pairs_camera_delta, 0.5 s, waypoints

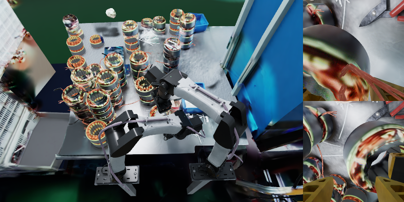R 36 15 826, -13 35 93, 40 87 -27, 46. L 59 113 866, -32 -8 95, 29 94 18, 32. Camera 898, -3 -57 -82

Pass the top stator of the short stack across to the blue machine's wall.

R: position x=+3 y=+18 z=+21 rotation rx=-0.2 ry=+0.1 rz=-0.2 grip=+1 | L: position x=-1 y=-6 z=-2 rotation rx=+2.0 ry=-0.5 rz=+0.7 grip=-32
